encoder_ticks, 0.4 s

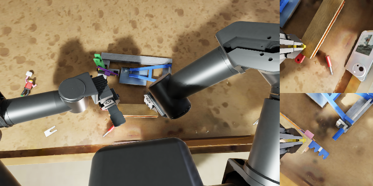R joints 63 -163 -45 -127 119 -43 -20, 315 -89 97, 0 0 -100, -85 -52 0, 7. L joints -80 46 -104 -121 -16 10 -74, 342 104 100, -1 -1 -100, -38 93 -1, 7. Camera 146 -2 848, 30 -4 -95, -11 -99 0
2765,191,1536,601,3401,1559,1825,7,1134,2568,867,673,1869,2157,1201,7

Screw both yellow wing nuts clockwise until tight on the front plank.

2765,191,1536,601,3401,1559,1825,0,1105,2523,865,806,1788,1721,1251,0
